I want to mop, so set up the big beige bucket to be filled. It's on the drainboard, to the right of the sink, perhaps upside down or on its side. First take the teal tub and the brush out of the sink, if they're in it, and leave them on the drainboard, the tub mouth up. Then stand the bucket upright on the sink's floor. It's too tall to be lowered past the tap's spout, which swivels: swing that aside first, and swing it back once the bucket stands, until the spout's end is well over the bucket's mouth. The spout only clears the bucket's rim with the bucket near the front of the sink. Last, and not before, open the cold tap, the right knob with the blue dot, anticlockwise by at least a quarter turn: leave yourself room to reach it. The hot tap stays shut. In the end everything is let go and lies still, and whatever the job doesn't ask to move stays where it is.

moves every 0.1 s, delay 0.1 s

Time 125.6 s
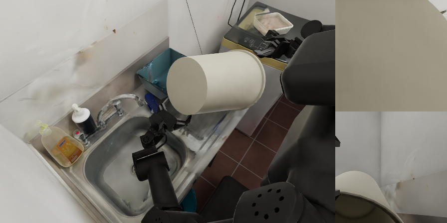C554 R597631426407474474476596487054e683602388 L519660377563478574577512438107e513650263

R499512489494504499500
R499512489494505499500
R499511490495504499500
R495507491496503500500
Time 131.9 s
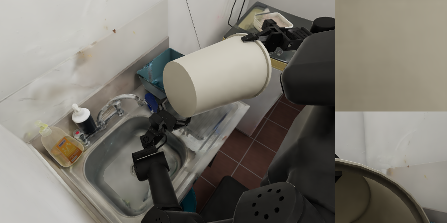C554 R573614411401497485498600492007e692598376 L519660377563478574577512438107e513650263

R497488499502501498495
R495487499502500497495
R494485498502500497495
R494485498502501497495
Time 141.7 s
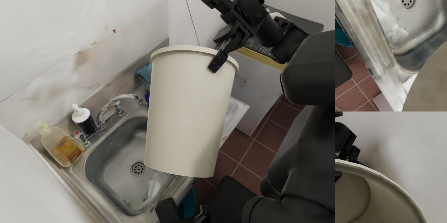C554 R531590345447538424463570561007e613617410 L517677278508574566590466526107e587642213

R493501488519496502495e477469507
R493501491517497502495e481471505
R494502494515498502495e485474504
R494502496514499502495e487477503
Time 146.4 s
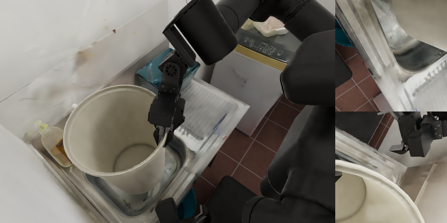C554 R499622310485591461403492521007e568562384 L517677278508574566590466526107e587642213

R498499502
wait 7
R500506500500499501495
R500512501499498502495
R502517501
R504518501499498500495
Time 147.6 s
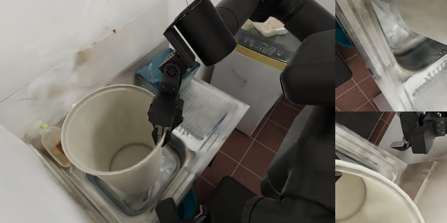C554 R498624311483590460403490520007e568563386 L517677278508574566590466526107e587642213

R503516501499497501495
R503516501
R503517501499498500495
R503515500
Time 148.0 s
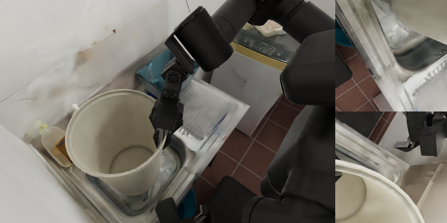C554 R498630312482589459402489518007e568567388 L517677278508574566590466526107e587642213

R503514500500498500495
R503515499
R503516499499498500495
R503517500
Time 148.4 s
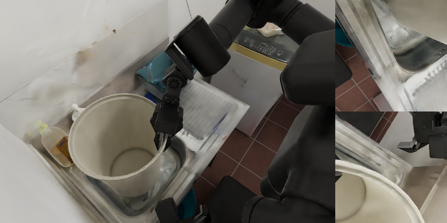C554 R499636312482589458402488516007e568570389 L517677278508574566590466526107e587642213

R503517501500498500495
R503517500
R503516499499498500495
R503514499
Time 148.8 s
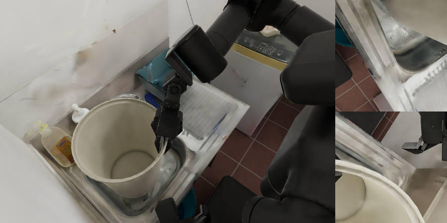C554 R499642313482589458402487514007e568573390 L517677278508574566590466526107e587642213

R503514499500498499495
R503515499
R503517499e499516502
R502517499499498499495e499517502
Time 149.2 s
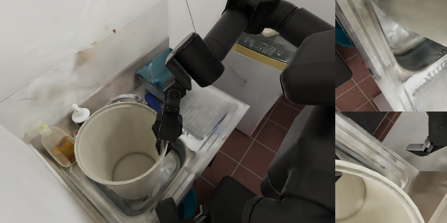C554 R499648314483589458402486512007e568577391 L517677278508574566590466526107e587642213

R504516498499498499495
R503516499499498499495
R502516500
R502514500
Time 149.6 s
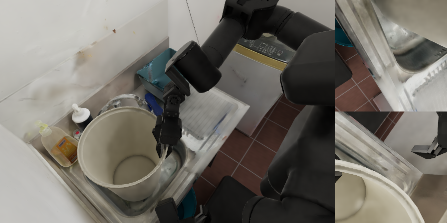C554 R499653314484589457401487509007e568581391 L517677278508574566590466526107e587642213

R502513500
R501514499500499500495
R502514498
R502513498e500515500
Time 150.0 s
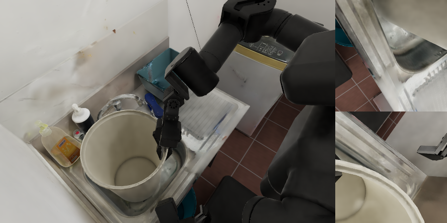C554 R499658315484589457401487509007e568584391 L517677278508574566590466526107e587642213

R502507497500499499537e500512500
R503503496499500499537
R503501497499500499528
R504503498499500499509
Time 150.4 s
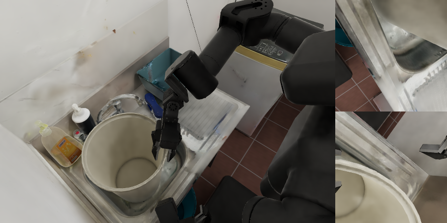C554 R498660315484589457401486509037e568587391 L517677278508574566590466526107e587642213

R504503498
R505503497
R504502498
R502502499
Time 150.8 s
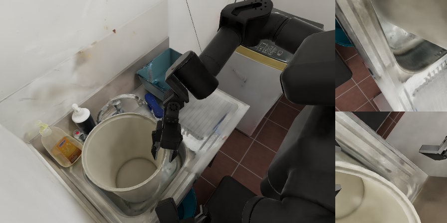C554 R499660314484589456401486509041e568587391 L517677278508574566590466526107e587642213

R501495501500500499506
R502489502500500499506
R500484504
R500484504
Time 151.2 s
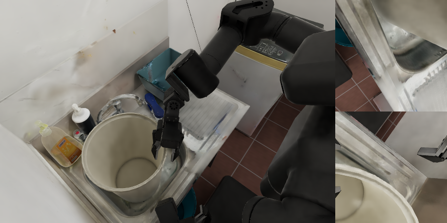C554 R500658314485589456401488509046e568586392 L517677278508574566590466526107e587642213

R500484504
R500486504
R500486504501500501505
R501485504501500501505
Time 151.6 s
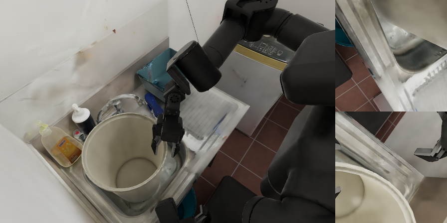C554 R500653316485589456401488509048e570583393 L517677278508574566590466526107e587642213

R501483503
R500484504e504496504
R500484504e504497504
R500486503
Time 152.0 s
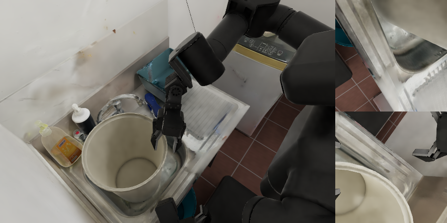C554 R501647317485589457401487509051e571580394 L517677278508574566590466526107e587642213

R500493502
R500497501
hold
hold
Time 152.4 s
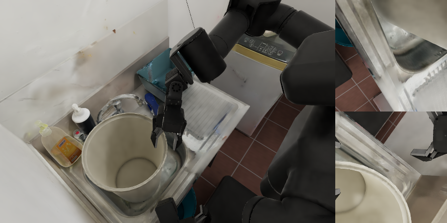C554 R501644318485589457401487509051e571580395 L517677278508574566590466526107e587642213

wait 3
R498498500499501500500e500500500
R493496500497503501500e501502501
R486493500495507503500e501504501
R481491501493511503500e501506502
R477489502491514503500e501508502
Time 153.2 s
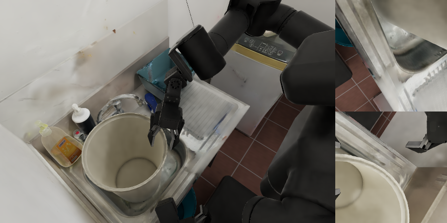C554 R497642317479586454402485516051e572581395 L517677278508574566590466526107e587642213

R472486506490517504500e502510503
R470485510490520504500e502512503
R470484515489522503500e503513503
R471485520488523502500e504513504
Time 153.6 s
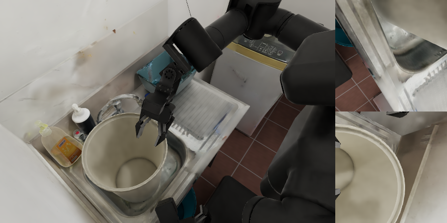C554 R485635321460576450413484546051e573585396 L517677278508574566590466526107e587642213

R472487526489524501500e504514504
R475490531490525500500e504515503
R479492534490525498500e505515504
R484495537491524496500e505515504
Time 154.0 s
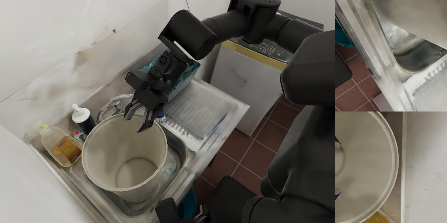C554 R474630333442570457435493576051e575590398 L517677278508574566590466526107e587642213

R489498538492523496500e506515504
R495500538492522495500e507515504
R500504539493520493500e507515504
R502505537494518493500e506514503
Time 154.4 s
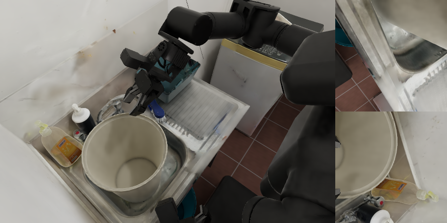C554 R472629346436570468459504591051e577595399 L517677278508574566590466526107e587642213

R505505533494517493500e506513502
R508506529495514493500e506512502
R508507526496512494500e505510502
R508506523496510494500e505509502
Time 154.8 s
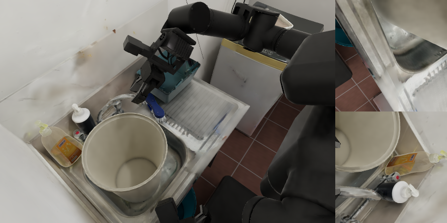C554 R474630359437574478481513597051e579599400 L517677278508574566590466526107e587642213

R508506518497507495500e504508501
R505504513498505497500e503506501
R503504508499503498500e502504500
R501503504e501502500
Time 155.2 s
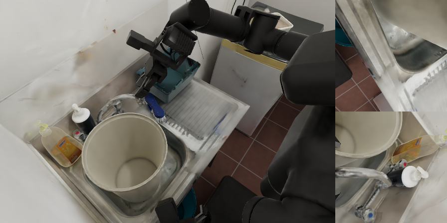C554 R477632365439577481491517598051e580602401 L517677278508574566590466526107e587642213

R501502501
hold
R500502501
hold
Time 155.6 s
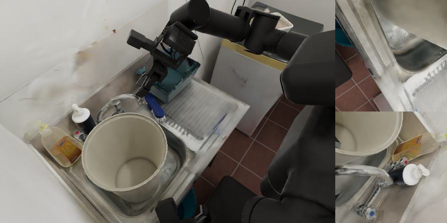C554 R477632366440578481492517598051e580602401 L517677278508574566590466526107e587642213

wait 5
R496505499
R493510498
R492512496
R494509497499500499500
R494509497499500499492
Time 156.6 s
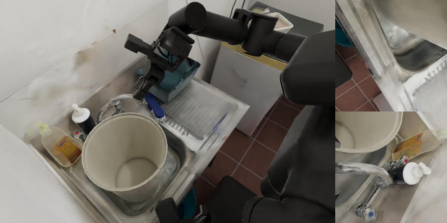C554 R475636366440578482492517598051e579603399 L517677278508574566590466526107e587642213

R492511497499500500492
R491512495499500500495
R494509496e497496499
R494507493499501500489e498498499
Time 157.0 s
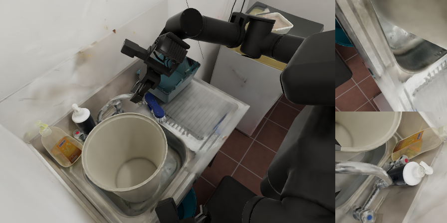C554 R471640364440578481493519598045e577604398 L517677278508574566590466526107e587642213

R494507493499503501489
R494507491498503501493
R497505486497504501492
R497500484496506502493
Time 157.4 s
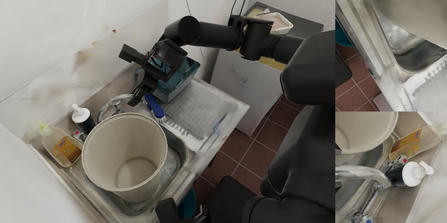C554 R469642362438576483497520598034e577606397 L517677278508574566590466526107e587642213

R498500480495505502495
R500500482496503501500e501505499
R499500482496503501500e501504499
R498500484497505501500
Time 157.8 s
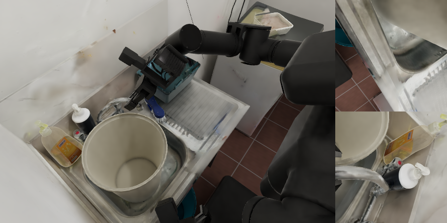C554 R467642357435574484506526596029e577610395 L517677278508574566590466526107e587642213

R497500481495505502500
R498500482496503502500
R497500483496504502500
R496499482495505502500
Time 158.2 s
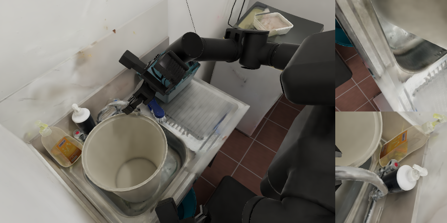C554 R466642353431571487514531594028e577614394 L517677278508574566590466526107e587642213

R496499480495504502500e498505495
R497499483496503502500e498500498
R496500485497503502500
R495500484497504502500
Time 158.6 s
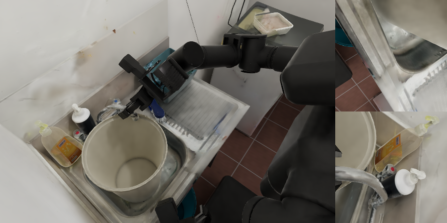C554 R463642348428569488520537591028e577617391 L517677278508574566590466526107e587642213

R494499481496505502500
R496498483496503502500
R495499484496503502500e496501495
R493499483496504502500e495500494
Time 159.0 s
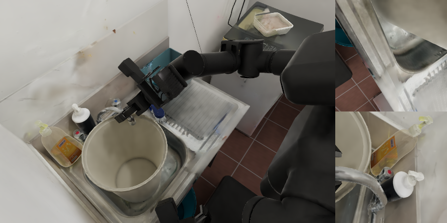C554 R461642344425566491527542587028e575619388 L517677278508574566590466526107e587642213

R492498481496504502500
R494498484497502502500
R494498485497502503500
R492498484496504503500
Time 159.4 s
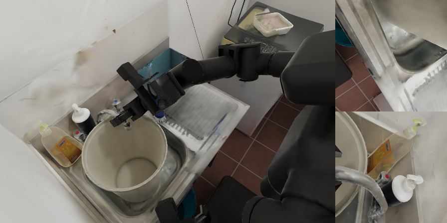C554 R458642340423564493530546584028e574620386 L517677278508574566590466526107e587642213

R490498483495504503500e492499491
R493499486496503502500e493495496
R494497487497503502507
R493495484496504503507
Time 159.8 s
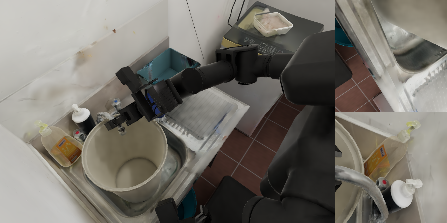C554 R455642336421561495535552578029e572621383 L517677278508574566590466526107e587642213

R496496486497502502505
R504494492499500501517
R509490496499499500516e502491510
R511489499499498500510e504489514
